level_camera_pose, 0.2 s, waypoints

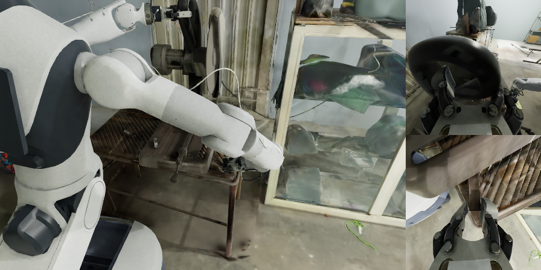R 77 719 852, -57 63 53, 68 0 73, 25. L -53 178 1151, 99 -2 11, 11 -5 -99, 88. Camera 749, 0 55 84, 100 1 0
R519680463443563553568500573025 L487544538599498511511495401088

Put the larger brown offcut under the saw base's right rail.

R517680465443562553568500573000 L485544541599497515515494401084
